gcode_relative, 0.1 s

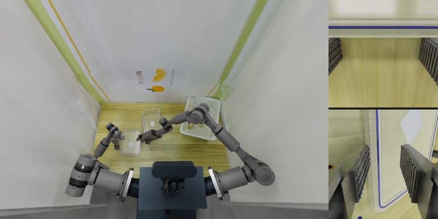R 313 203 32, 1 66 -75, 0 75 66, 30. L 306 361 6, 0 2 -100, -100 -1 0, 73. Camera -97 45 1324, 46 -2 -89, -2 -100 1

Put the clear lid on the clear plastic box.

T1 G91 G1 X0.0 Y0.0 Z0.0 A0.0 B0.0 C0.0 S29.4
T2 G91 G1 X0.0 Y0.0 Z0.0 A0.0 B0.0 C0.0 S73.7
